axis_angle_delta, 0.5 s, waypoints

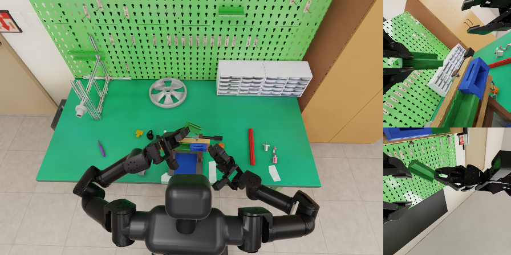R 408 -112 374, 57 62 53, -27 -47 84, 44. L 482 30 412, 73 -62 -28, 34 69 -64, 18. Camera -151 -29 1428, 54 2 -84, 4 -100 0

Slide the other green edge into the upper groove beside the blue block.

right rotation: 0.68 0.31 0.66 0.1; gripper: 4.4
left position: -1.9 -2.6 1.8; rotation: -0.76 0.53 -0.38 10.7; gripper: 0.4
